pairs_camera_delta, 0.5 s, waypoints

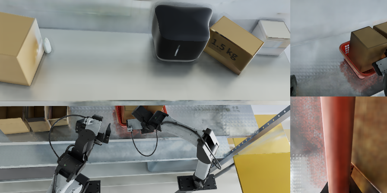R -12 141 1333, -22 8 97, -14 -99 5, 12. L -204 113 1065, 18 -57 80, 96 30 -1, 98. Camera 1647, 15 -52 -84

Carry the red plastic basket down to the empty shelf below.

R: position x=+9 y=-3 z=-26 rotation rx=-0.8 ry=-0.4 rz=-0.7 grip=-12 | L: position x=+0 y=+0 z=+0 rotation rx=+0.4 ry=-0.1 rz=-0.3 grip=+1
